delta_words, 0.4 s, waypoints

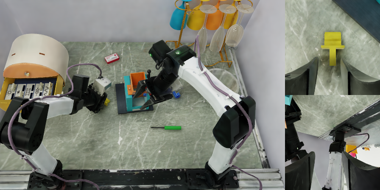R 18 731 417, -42 90 -12, 51 12 -85, 44. L -168 934 519, 45 72 52, 75 1 -66, 37. Camera 960, 3 85 52, 100 -3 0

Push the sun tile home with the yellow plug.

R right 0 tipaway 0 open 1 L right 6 down 4 away 3 ccw 1 open 1
